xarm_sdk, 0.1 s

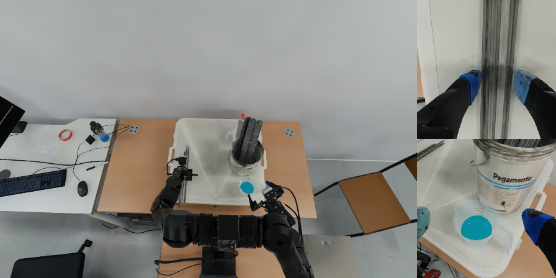R 222 -160 193, 80 45 -40, 52 -85 7, 93. L 334 216 12, 32 2 -95, 1 -100 -2, 33. Camera -81 45 1240, 47 3 -88, 4 -100 -1
right.set_servo_cartesian([222.1, -159.6, 192.7, 169.8, -65.9, 40.7])
right.set_gripper_position(850)
left.set_servo_cartesian([333.7, 216.1, 11.7, -179.1, -18.7, 0.0])
left.set_gripper_position(301)

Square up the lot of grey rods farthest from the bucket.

left.set_servo_cartesian([330.7, 215.3, 9.6, -179.0, -18.2, 0.4])
left.set_gripper_position(184)
